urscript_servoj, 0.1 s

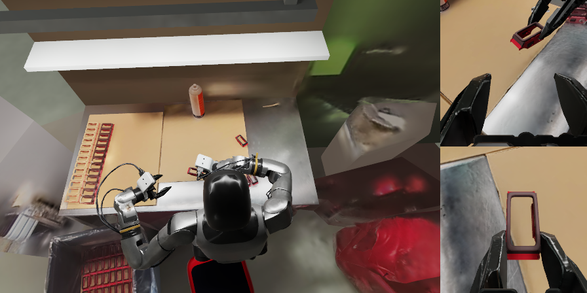R joints -63 -26 61 -11 68 48 -8, 249 99 80, 21 68 -70, 95 -32 -2, 27. L joints 24 52 43 -19 -31 23 -78, 197 230 138, 52 -71 -47, -81 -58 -2, 54. Camera -150 31 1068, 46 -2 -89, -8 -100 -1
servoj([-1.0926, -0.4582, 1.0680, -0.1894, 1.1920, 0.8410, -0.1312]) # right
rq_move(170) # right
servoj([0.4110, 0.9081, 0.7422, -0.3359, -0.5457, 0.4014, -1.3692]) # left
rq_move(86) # left

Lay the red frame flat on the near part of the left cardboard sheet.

servoj([-1.1568, -0.4606, 1.0965, -0.1430, 1.1256, 0.7994, 0.0279]) # right
rq_move(255) # right
servoj([0.3973, 0.9985, 0.6645, -0.2840, -0.5701, 0.3464, -1.3607]) # left
